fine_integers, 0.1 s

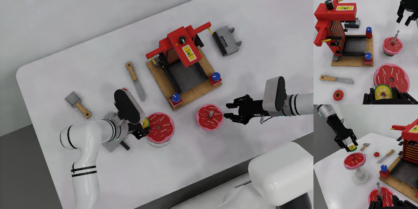R 279 -64 154, 40 63 -67, 72 -66 -19, 28. L 361 189 163, 5 -49 -87, -99 -11 0, 43. Camera 124 261 1420, 21 -10 -97, -44 -90 0
27877,-6448,15373,-23261,-9079,-8993,2759,36104,18935,16253,20476,-18327,5374,4288

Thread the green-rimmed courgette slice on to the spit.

28255,-7027,16281,-23526,-12519,-8950,2814,34589,13599,17369,19792,-18828,5234,3274
